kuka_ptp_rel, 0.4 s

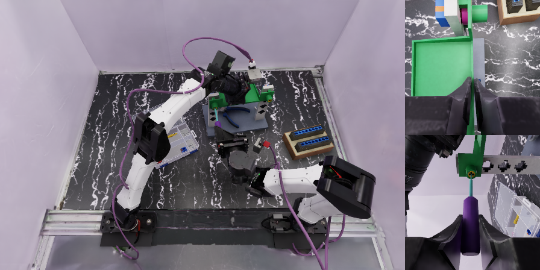R joints 64 81 27 47 57 92, 270 -24 200, 99 13 -6, -5 -7 -100, 22. L joints -39 134 135 -45 31 30, 413 -122 192, 15 -79 -60, -99 -16 -4, 3. Camera -186 13 939, 51 2 -86, 1 -100 -2

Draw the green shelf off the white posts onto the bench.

R: PTP_REL {A1 -0.44, A2 1.20, A3 0.92, A4 0.16, A5 0.06, A6 0.12}
R: GRIP(0.0)
L: PTP_REL {A1 -0.12, A2 0.23, A3 0.86, A4 -0.58, A5 -0.08, A6 -0.10}
L: GRIP(0.0)
